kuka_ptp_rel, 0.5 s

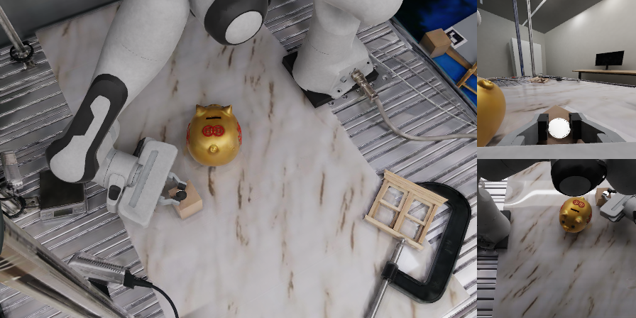R joints 0 59 -1 -87 46 76 -112, 490 151 70, -69 70 -20, 71 70 0, 24. Camera 576 518 985, -24 -37 -90, -87 48 4

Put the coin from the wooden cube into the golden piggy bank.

PTP_REL {A1 0.91, A2 -10.68, A3 -1.14, A4 -11.08, A5 2.01, A6 6.71, A7 0.72}
GRIP(21.4)
